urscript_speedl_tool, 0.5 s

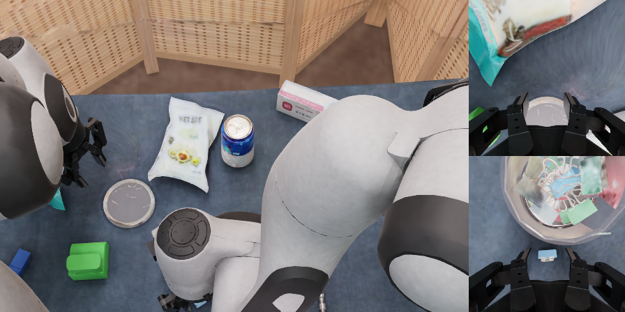R -61 989 236, 1 100 -1, 88 0 48, 42. L -279 954 472, 18 98 -11, 56 -1 83, 46. Camera 1017, 0 88 47, 100 0 0

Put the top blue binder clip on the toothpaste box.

speedl(in_tool([-0.003, 0.000, 0.008, 0.00, 0.00, 0.00]), a=5) # right
rq_move(232) # right
speedl(in_tool([0.000, 0.000, 0.000, 0.00, 0.00, 0.00]), a=5) # left
rq_move(118) # left
